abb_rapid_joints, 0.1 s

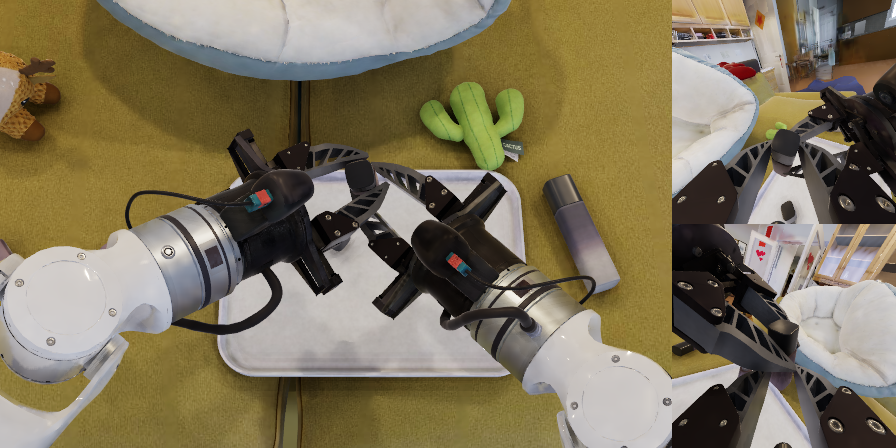R joints -99 -60 84 -94 3 -10 29, 516 -137 136, 78 60 -19, 62 -69 38, 28. L joints 70 -69 -48 -91 -10 15 -23, 514 -125 166, 52 -79 -32, -86 -47 -23, 27. Camera 117 -82 895, 44 -2 -90, -5 -100 0
T_ROB_R: MoveAbsJ [-99.3,-59.6,83.7,-94.0,3.1,-10.0,28.5], vmax, fine, tool0;
T_ROB_R: g_MoveTo 28.0;
T_ROB_L: MoveAbsJ [69.6,-68.8,-48.1,-91.1,-10.0,15.4,-23.0], vmax, fine, tool0;
T_ROB_L: g_MoveTo 27.1;

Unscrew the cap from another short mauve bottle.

T_ROB_R: MoveAbsJ [-104.1,-65.2,84.1,-96.9,0.0,-9.3,19.2], vmax, fine, tool0;
T_ROB_R: g_MoveTo 10.6;
T_ROB_L: MoveAbsJ [75.9,-71.4,-49.4,-95.7,-10.3,19.1,-14.4], vmax, fine, tool0;
T_ROB_L: g_MoveTo 11.4;
